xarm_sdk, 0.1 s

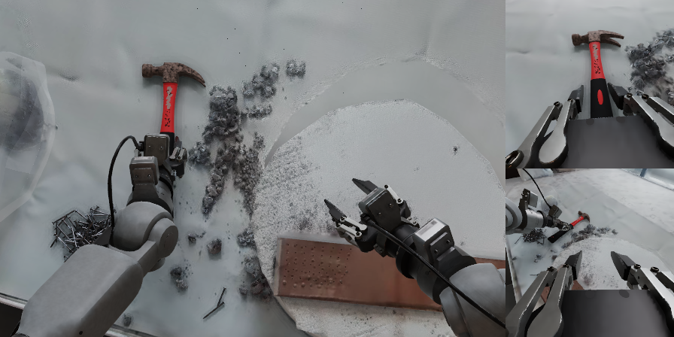R 436 -61 231, 51 58 -64, 77 -64 3, 55. L 528 273 10, 70 16 -70, 22 -98 0, 45. Camera 148 19 1288, 27 6 -96, 21 -98 0
right.set_servo_cartesian([436.2, -61.4, 231.2, 177.1, -50.5, 52.3])
right.set_gripper_position(468)
left.set_servo_cartesian([527.8, 272.9, 9.6, -179.9, -45.7, 12.5])
left.set_gripper_position(379)

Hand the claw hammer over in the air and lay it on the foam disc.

right.set_servo_cartesian([436.2, -61.5, 231.3, 177.1, -50.5, 52.3])
right.set_gripper_position(462)
left.set_servo_cartesian([527.0, 271.4, 5.2, -179.9, -45.5, 12.2])
left.set_gripper_position(382)
